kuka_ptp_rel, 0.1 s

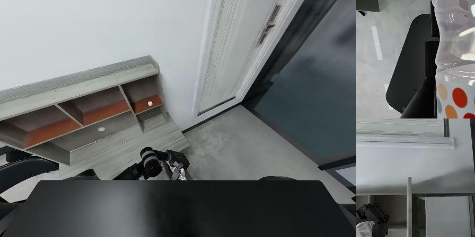R joints 69 -72 -140 -72 -39 29 -116, 90 -315 301, 77 -53 -36, 34 81 -49, 105, tips -33 87 166, 37 199 218, 34 227 195, 34 245 163. L joints 59 97 141 78 141 65 3, 258 26 433, -79 -48 -38, -43 -1 90, 0, tips -18 -101 152, -23 -95 118, -32 -109 91, -30 -130 68. Torso joints 21. Base. Camera 113 0 1265, 61 1 -79, 0 -100 -1

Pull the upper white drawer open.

R: GRIP(105.0)
SET_base({forward -0.2, left -1.5, turn_left -0.13})
